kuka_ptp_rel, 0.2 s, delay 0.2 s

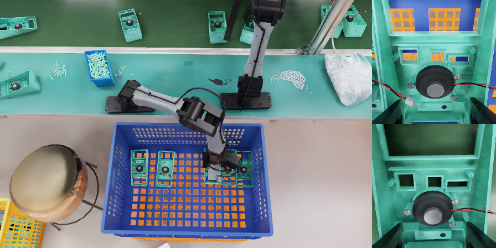R joints -11 119 85 -57 0 13, 373 -305 29, -2 0 -100, -41 -91 1, 55. L joints -117 167 90 -16 -2 63, -167 -108 -284, 6 3 -100, 1 100 3, 58. Camera -547 -3 1057, 40 1 -92, -2 -100 -2

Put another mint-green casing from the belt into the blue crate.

R: PTP_REL {A1 0.24, A2 -1.96, A3 1.17, A4 -1.98, A5 0.28, A6 0.15}
R: GRIP(70.2)
L: PTP_REL {A1 0.01, A2 -0.10, A3 -0.06, A4 -0.05, A5 0.01, A6 0.04}
L: GRIP(70.2)
